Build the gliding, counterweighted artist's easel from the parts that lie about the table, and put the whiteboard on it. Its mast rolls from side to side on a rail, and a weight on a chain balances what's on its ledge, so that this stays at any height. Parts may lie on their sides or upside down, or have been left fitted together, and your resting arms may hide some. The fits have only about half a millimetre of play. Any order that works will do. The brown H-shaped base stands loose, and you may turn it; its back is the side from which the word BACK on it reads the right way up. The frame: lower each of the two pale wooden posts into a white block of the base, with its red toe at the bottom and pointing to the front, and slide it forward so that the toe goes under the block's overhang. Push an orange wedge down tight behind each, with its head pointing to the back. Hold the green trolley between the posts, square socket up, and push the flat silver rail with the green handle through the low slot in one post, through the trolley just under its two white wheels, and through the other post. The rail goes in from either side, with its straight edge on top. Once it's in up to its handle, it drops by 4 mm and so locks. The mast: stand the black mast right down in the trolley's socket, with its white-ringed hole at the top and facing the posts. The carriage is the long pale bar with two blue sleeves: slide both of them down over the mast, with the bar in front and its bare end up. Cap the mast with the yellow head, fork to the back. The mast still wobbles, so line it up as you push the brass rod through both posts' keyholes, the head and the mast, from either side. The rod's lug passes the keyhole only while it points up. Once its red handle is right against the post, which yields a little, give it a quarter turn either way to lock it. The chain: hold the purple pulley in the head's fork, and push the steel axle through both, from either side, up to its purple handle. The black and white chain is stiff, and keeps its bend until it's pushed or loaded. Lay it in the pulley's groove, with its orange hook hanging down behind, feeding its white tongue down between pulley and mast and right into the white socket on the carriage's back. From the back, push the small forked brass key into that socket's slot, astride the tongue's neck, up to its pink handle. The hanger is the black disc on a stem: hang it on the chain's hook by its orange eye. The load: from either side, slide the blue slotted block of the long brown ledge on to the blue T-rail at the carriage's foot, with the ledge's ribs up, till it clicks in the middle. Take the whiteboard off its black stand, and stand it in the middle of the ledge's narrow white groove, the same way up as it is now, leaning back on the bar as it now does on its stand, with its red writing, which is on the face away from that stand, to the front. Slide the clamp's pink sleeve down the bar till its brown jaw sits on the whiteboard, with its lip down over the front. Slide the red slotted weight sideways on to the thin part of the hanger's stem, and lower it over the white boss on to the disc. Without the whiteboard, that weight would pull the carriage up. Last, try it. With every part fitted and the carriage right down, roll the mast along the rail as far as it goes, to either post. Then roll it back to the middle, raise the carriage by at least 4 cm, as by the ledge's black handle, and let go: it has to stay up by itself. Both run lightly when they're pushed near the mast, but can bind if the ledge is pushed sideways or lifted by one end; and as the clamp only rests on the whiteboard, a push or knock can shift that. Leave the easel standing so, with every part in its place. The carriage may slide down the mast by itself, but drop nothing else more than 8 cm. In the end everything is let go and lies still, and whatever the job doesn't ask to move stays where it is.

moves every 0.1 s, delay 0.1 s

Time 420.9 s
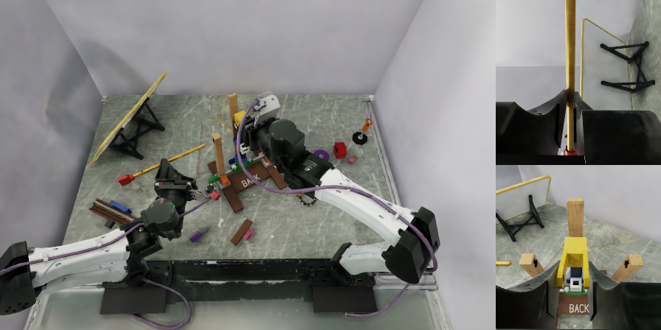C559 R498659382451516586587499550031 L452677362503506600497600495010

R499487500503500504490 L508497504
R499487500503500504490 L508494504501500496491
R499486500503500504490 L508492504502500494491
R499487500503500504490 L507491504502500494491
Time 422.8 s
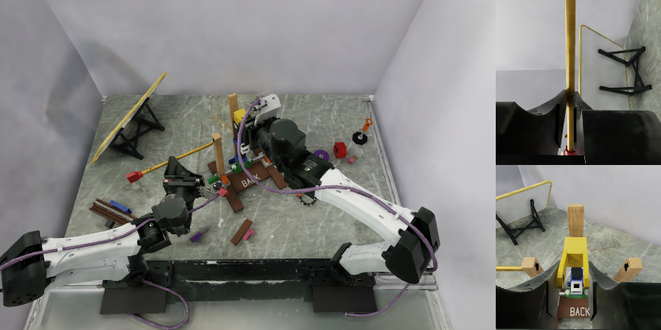C559 R498656383451513586587500550031 L457677364503506600498600494010

R500496499 L500497500
R500498499 L499498500
R500498499
hold
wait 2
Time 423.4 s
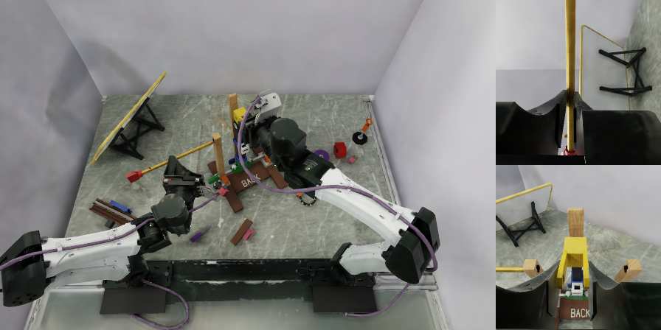C559 R498656383450513586587500550031 L457677364503506600499600494010

hold
hold
hold
hold
hold
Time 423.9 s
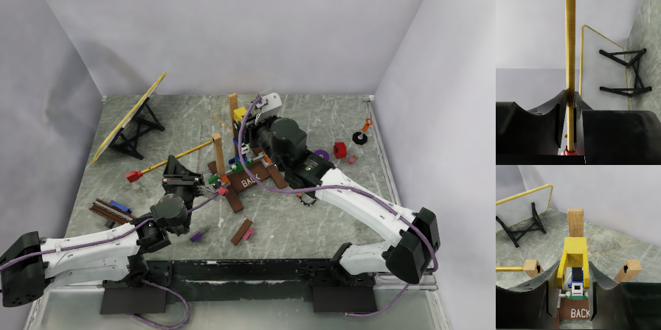C559 R498655383450512586587501550031 L456676364503505600500600495010

hold
hold
hold
hold
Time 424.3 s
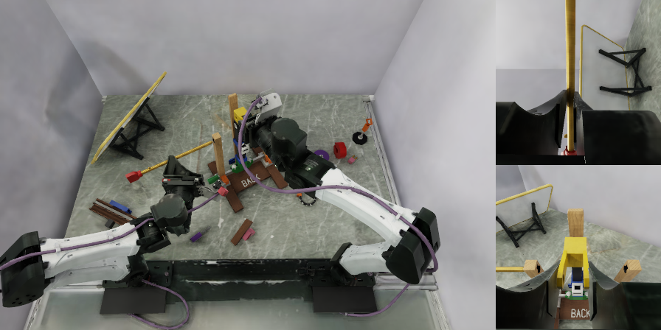C559 R498655383450512586587501550031 L456677364503506600499600494010

hold
L502500501
L504500502
L506500503
L507500504
L507500504
L507499504
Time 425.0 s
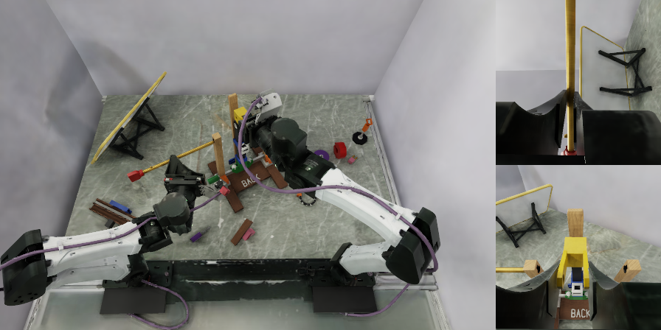C559 R498655383451512586587501550031 L458677365503507600498600493010

L507498504
L508499504
L508499504
L508499504
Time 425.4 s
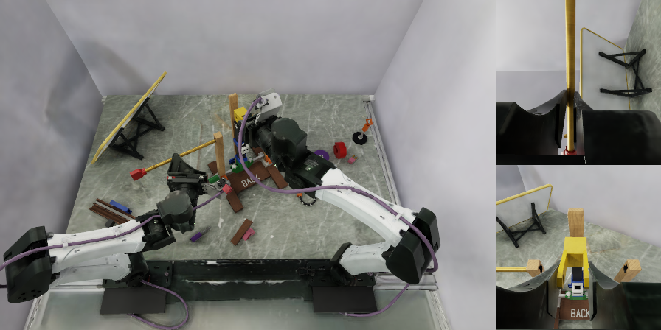C559 R498655383451512586587501550031 L460676366502506600498600494010

L506500503
L504500502
L502500501
hold
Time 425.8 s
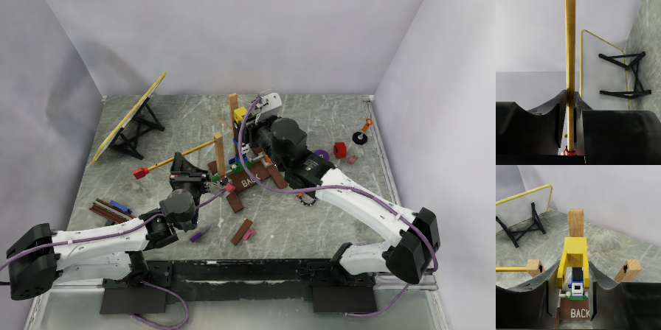C559 R498655383451512586587501550031 L461676366502506600499600494010

hold
hold
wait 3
L504500502
L507500503
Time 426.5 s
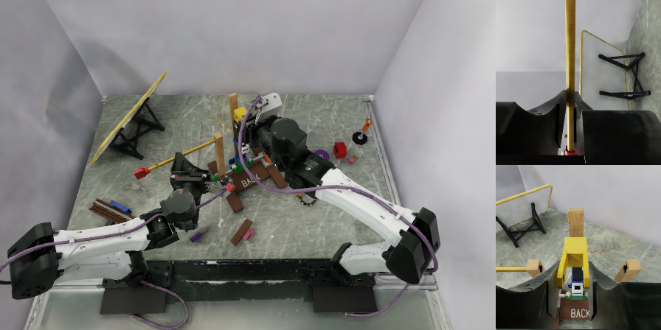C559 R498655383451512586587501550031 L461676367502506600499600494010

L509499505
L510499505
L510499505
L511499505
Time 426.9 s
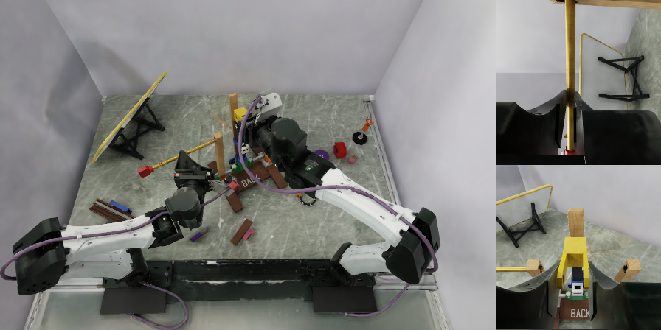C559 R498655383451512586587501550031 L464676368502506600499600494010

L511499505
L510499505
L507499503
L506499503
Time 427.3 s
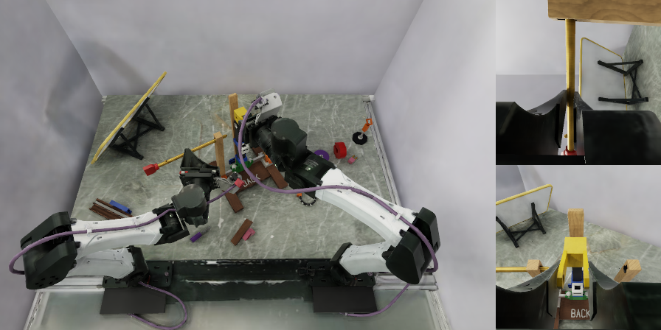C559 R498655383451512586587501550031 L467676370502506600500600494010

L507499503
L507499504
L507499504
L507499504
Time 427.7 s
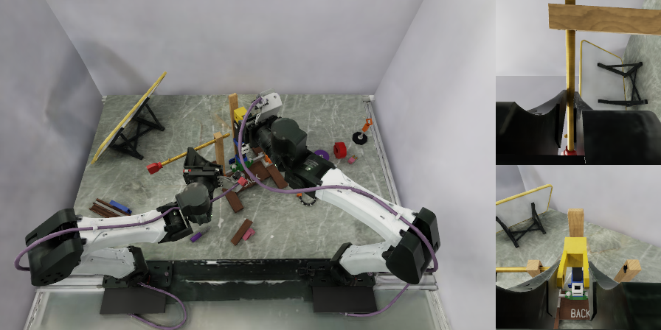C559 R498655383451512586587501550031 L469676371502506600500600494010

L507499503
L505499502
L502499501
hold
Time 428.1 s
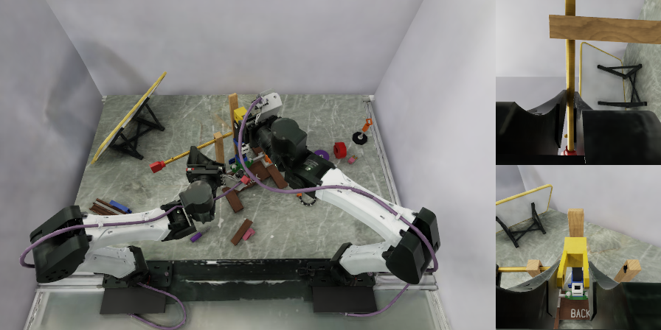C559 R498655383451512586587501550031 L471676372502506600500600494010

hold
L501499500500500501514
L501499500500500501507
L501499500500500501505
hold
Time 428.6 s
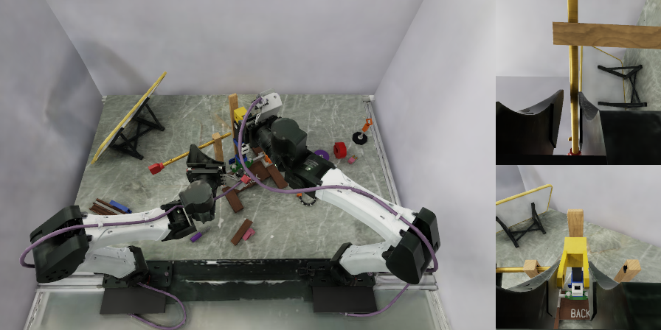C559 R498655383451512586587501550031 L471676372502505600501600495017

hold
hold
hold
L500501500500500501513
L500501500500500501513
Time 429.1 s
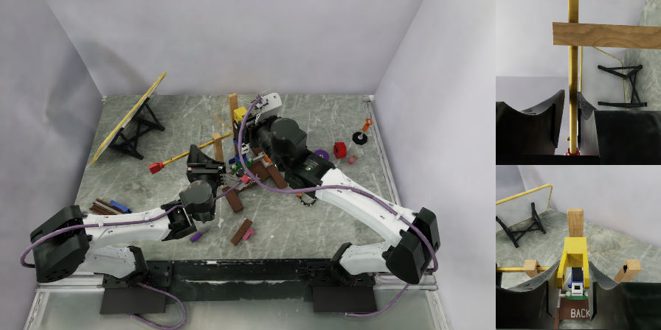C559 R498655383451513586587500550031 L471676372502505600500600495019

L500501500500500501510
hold
L500502500
L500503500
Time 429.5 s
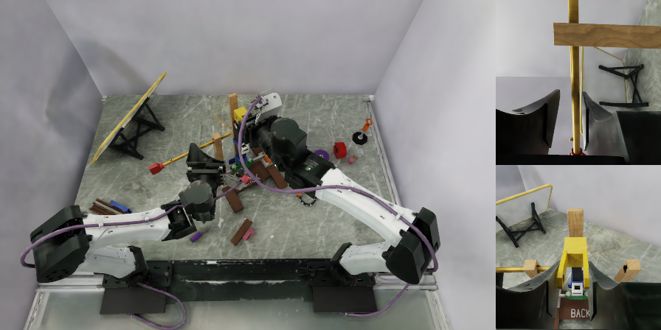C559 R498655383451513586587500550031 L471675372502505600499600495029

L500503500
L500503500
L500503500
L500503500
L500503500
L500502500
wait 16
L499502486
L498502472
L505489474498505501500
L510474482497510501500
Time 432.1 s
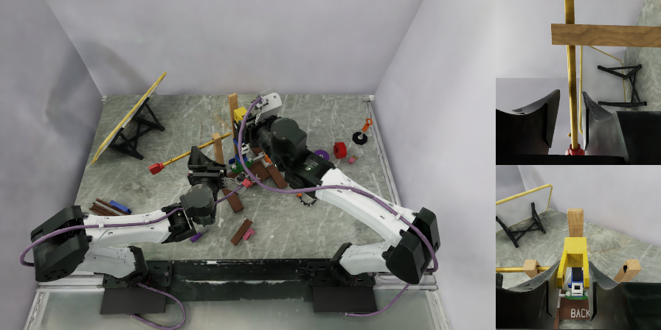C559 R498655383451513586587500550031 L473676367506506600499600494029

L509462502496512502500
L511457514495515503500
L513460521494517505500
L511477515494514506500
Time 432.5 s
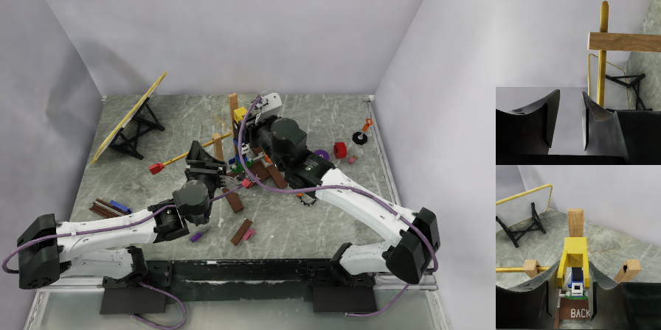C559 R498655383451513586587500550031 L474663369515508599500600492029

L506480512492515506507
L498478512490516505507
L491466515489517503505
L478463512488514500500
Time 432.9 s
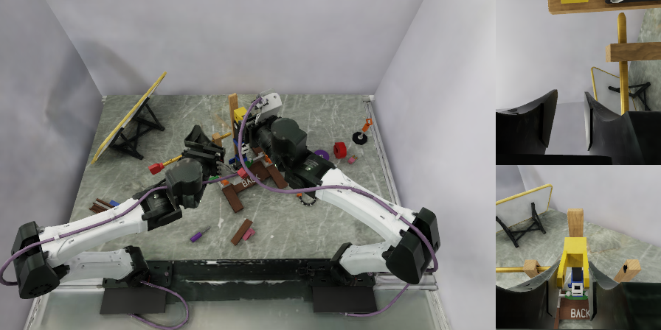C559 R498655383451513586587500550031 L473656375525516595495599485035

L475471506487513500500
L473483502486512501500
L482493499488510502500
L479496498489506501500
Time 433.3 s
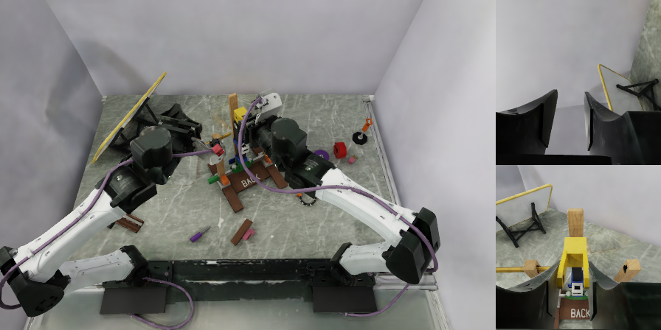C559 R498655383451513586587500550031 L462646379531524592496597476035

L474496497490503499500
L464491499490499498500
L469488498494498497500
L471492496493499496500
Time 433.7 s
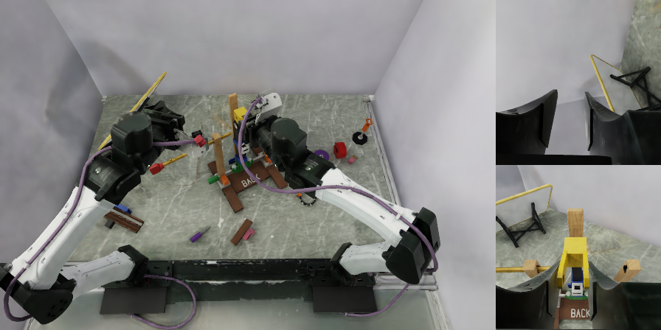C559 R498655383451513586587500550031 L451645381528533590498594466035

L470499496492498496500
L461501497490496495500
L471498496493497496500
R499501503 L480508492489501493500
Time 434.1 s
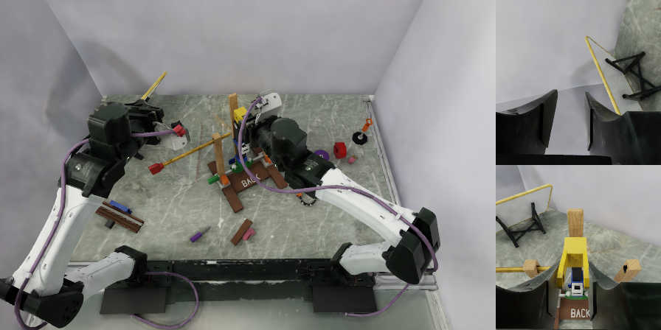C559 R498655383451513586587500550031 L439646381522539589505591459035

R498502506 L485519489484504490500
R496503508 L487527485480505486500
R494504510 L490530483478506483500
R494505511 L505531478478510481500
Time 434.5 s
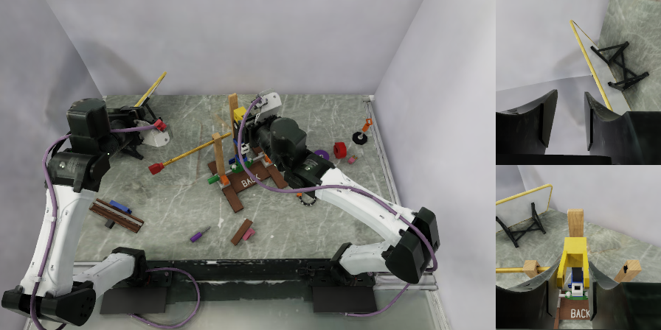C559 R497656383451513586587500550031 L431653379525550583515582445035

R494504512 L512529476479511479500
R495502510 L516525474480511477500
R495500509 L519521473481511476500
R496500507 L521518473482510475500
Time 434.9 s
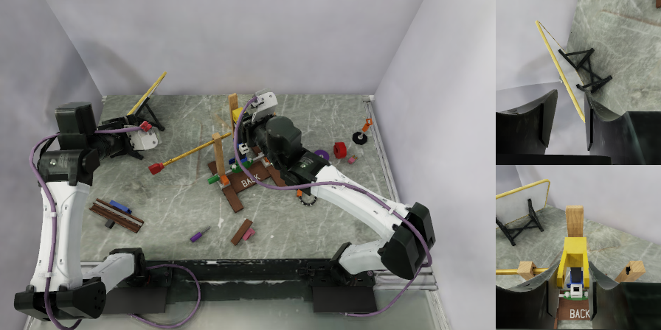C559 R496658385452515586587500549031 L431661373540559570526566430035

R497501506 L523516472482510474500
R497504505 L525512472483509473500
R497507504 L525511471483509472500
R498509504 L526509472483509472500
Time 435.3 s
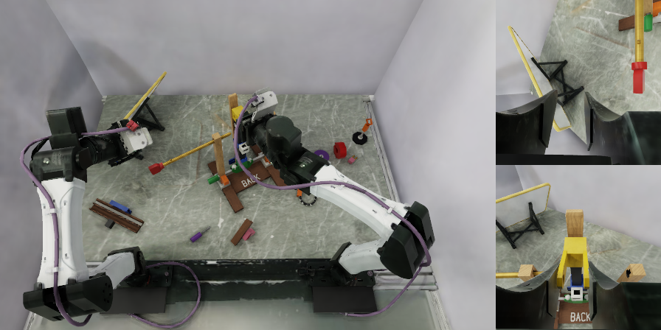C559 R496657386451512586587501549031 L435663367556557560536549421035

R498511504 L526508471483509471500
R498512504 L526505472483508470500
R498513503 L525502473484507470500
R498513503 L522499478487506476500
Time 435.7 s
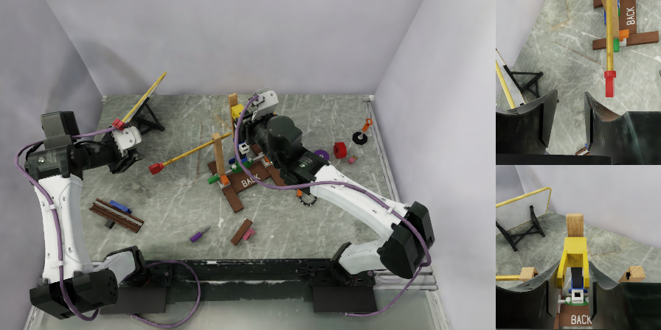C559 R496656386451511587587501549031 L438664362571548552543529414035

R498514503 L521497480489506478500
R498514503 L519496482490505479500
R498514503 L516495482490504479500
R498514503 L514496485492504483500
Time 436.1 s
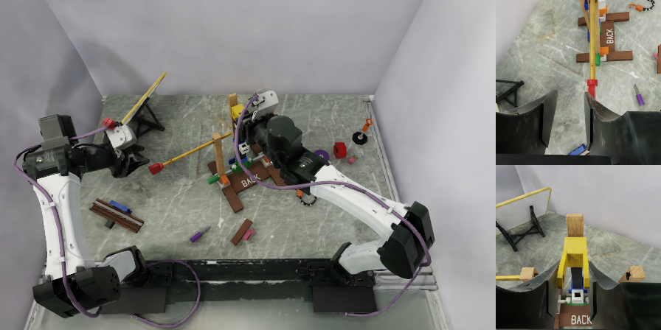C559 R496656386451511587587501549031 L441662359579540547545516412035

R498514503 L513500487493504485500
R499513503 L513504488493504486500
R499510503 L511506488493503487500
R499509503 L510503490495503489500
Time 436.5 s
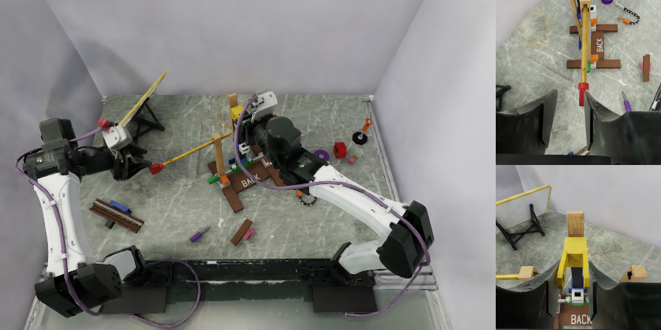C559 R496657386451512586587501549031 L442663357582535545545508411035

R499509502 L509499491497503492500
R499509502 L508497492498503493500
R499509502 L507496492499503494500
R499509502 L507497492499502494500
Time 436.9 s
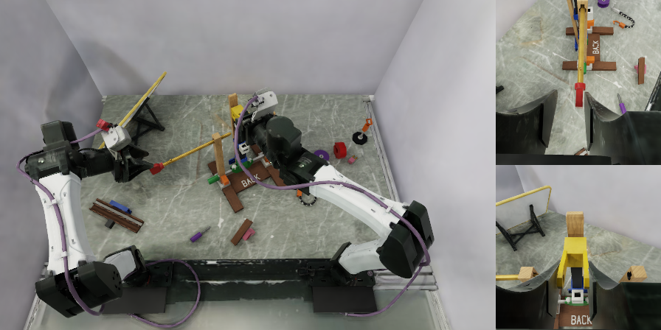C559 R496657386451511586587501549031 L443664357583533544545506411035

R499509502 L507497492499502495500
R499509502 L507497492499503495500
R499509502 L507497493499503495500
R500506501 L507497493499503495500
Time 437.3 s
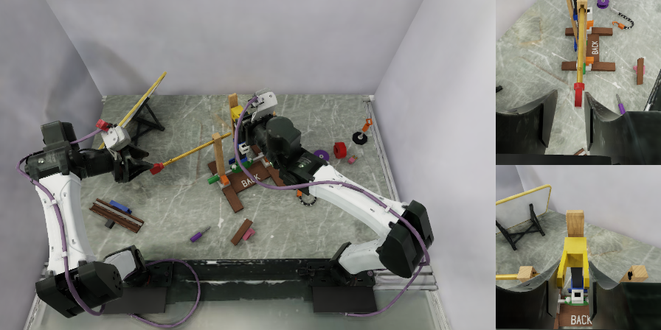C559 R496659387451512586587501549031 L443664357584533544545505411035

R500502501 L507497493499503495500
L507497493499503495500
L507497493499503495500
L507497493499503495500
L507497493499503495500
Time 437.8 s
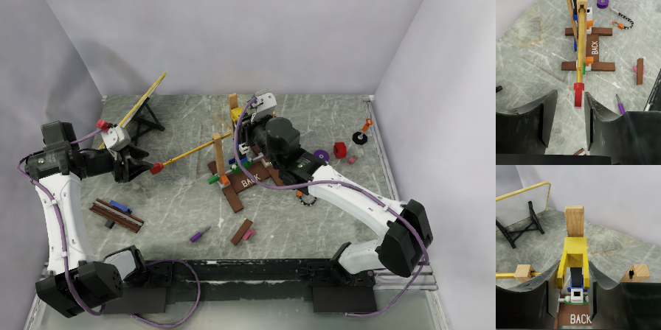C559 R496660387451513586587501550031 L443664357584532544545504411035

L506497494499502496500
L504498496500502497500
L502499497
L501500498
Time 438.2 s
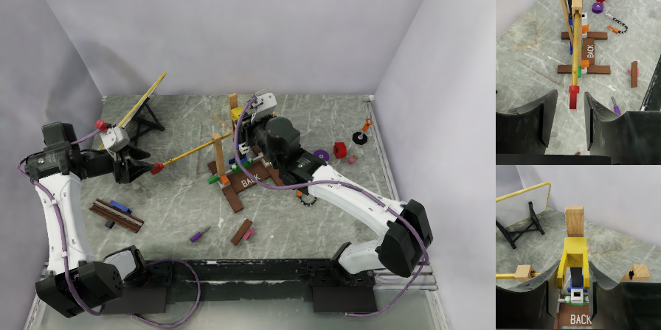C559 R496659387451512586587501550031 L444663356586530542543502410035

hold
hold
hold
hold
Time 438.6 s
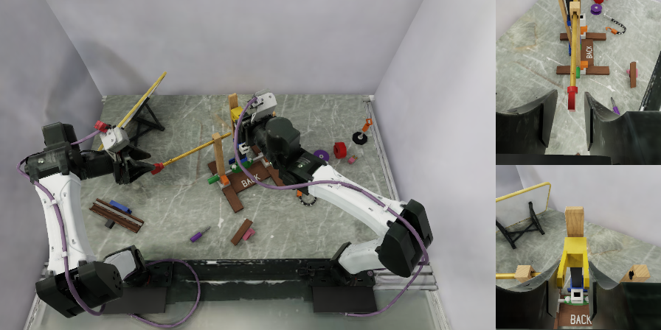C559 R496659387451512586587501550031 L444663355586529542543503410035

R500502500 L501506500
R500504500 L501512501498499500500
R500505500 L501516502
R500506500 L501515504
